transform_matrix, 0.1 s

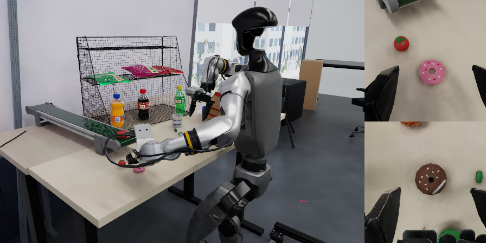R 219 17 106, 8 35 -93, 98 -19 1, 70. L 188 363 59, 76 -44 -49, -51 -86 -2, 69. Camera -401 902 443, 59 -75 -32, -78 -62 1
right matrix: 0.174 0.981 0.081 0.219 0.918 -0.191 0.347 0.017 0.356 0.014 -0.935 0.106; gripper: 0.070
left matrix: 0.411 -0.508 0.757 0.188 -0.258 -0.861 -0.438 0.363 0.874 -0.015 -0.485 0.059; gripper: 0.069

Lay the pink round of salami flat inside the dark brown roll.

right matrix: 0.181 0.983 0.040 0.219 0.947 -0.185 0.262 0.018 0.264 -0.010 -0.964 0.074
left matrix: 0.426 -0.510 0.747 0.182 -0.263 -0.860 -0.436 0.365 0.865 -0.011 -0.501 0.048; gripper: 0.070
